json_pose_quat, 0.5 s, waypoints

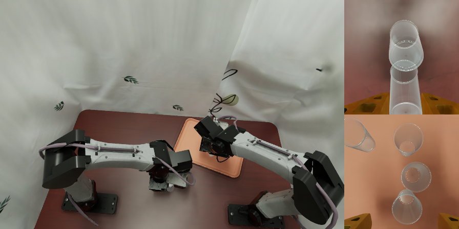R 237 -153 90, 39 -8 -92, -16 -99 1, 56. L 83 52 65, -2 2 -100, -100 0 2, 25. Camera -138 4 871, 55 3 -83, 8 -100 2
{"right": {"position": [0.237, -0.153, 0.090], "rotation": [0.023, 0.976, -0.078, 0.203], "gripper": 0.056}, "left": {"position": [0.083, 0.052, 0.065], "rotation": [0.000, 0.706, -0.708, -0.017], "gripper": 0.025}}

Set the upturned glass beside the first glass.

{"right": {"position": [0.237, -0.154, 0.088], "rotation": [0.031, 0.975, -0.083, 0.203], "gripper": 0.055}, "left": {"position": [0.083, 0.052, 0.064], "gripper": 0.023}}
